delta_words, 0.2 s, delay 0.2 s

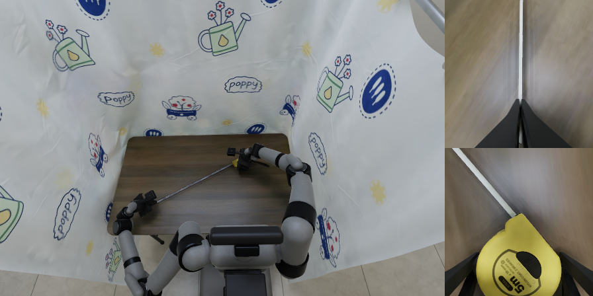R 78 1179 625, -33 94 5, 20 2 98, 74. L -377 1175 401, 51 75 42, 50 14 -85, 2. Camera 1207, -2 85 53, 100 2 0

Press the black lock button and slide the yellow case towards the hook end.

R left 32 up 2 near 9 tipaway 1 ccw 1 close 41 L right 49 away 35 tipaway 0 close 2
